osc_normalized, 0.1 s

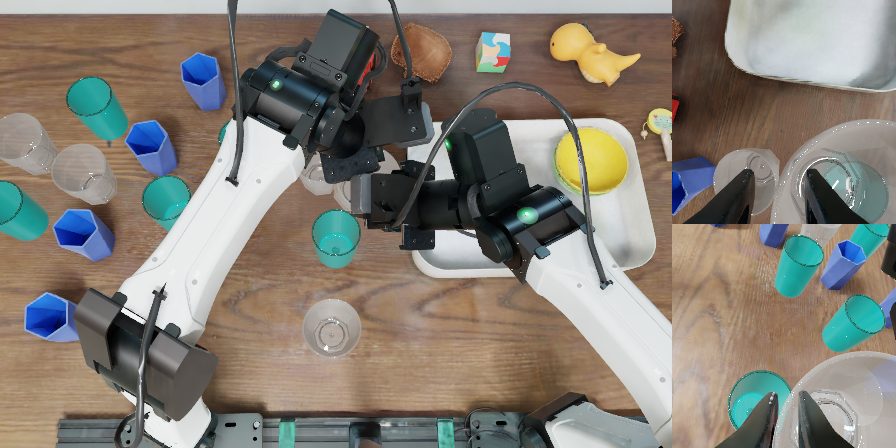R 281 14 242, 18 80 -57, 96 -1 29, 12. L 356 1 256, 24 -41 -88, -97 -19 -17, 25. Camera 35 51 906, 32 -1 -95, -1 -100 1

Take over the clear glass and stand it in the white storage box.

[-0.007, 0.005, 0.001, 0.000, 0.000, 0.000, 1.00, 0.002, 0.009, 0.018, -0.002, -0.006, 0.000, 0.44]
